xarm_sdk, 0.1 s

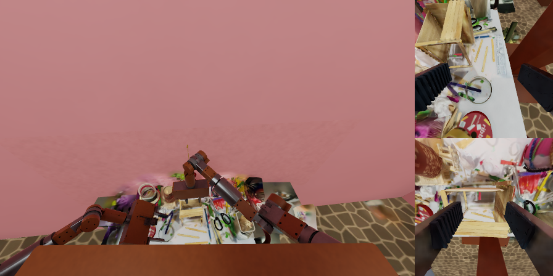R 389 67 157, 5 0 -100, 9 -100 0, 55. L 272 200 136, 3 -71 -71, -100 -4 0, 88. Base. Camera 55 1 871, 75 -1 -66, -1 -100 1
right.set_servo_cartesian([389.4, 67.5, 157.2, 179.9, -3.0, 5.3])
right.set_gripper_position(534)
left.set_servo_cartesian([271.5, 199.5, 136.2, 179.8, -45.1, -87.4])
left.set_gripper_position(849)
base.move(0.0, 0.0, 0.0)

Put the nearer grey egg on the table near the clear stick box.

right.set_servo_cartesian([388.2, 64.9, 163.2, 179.8, -3.0, 5.4])
right.set_gripper_position(679)
left.set_servo_cartesian([271.5, 199.4, 136.3, 179.9, -45.2, -87.5])
left.set_gripper_position(847)
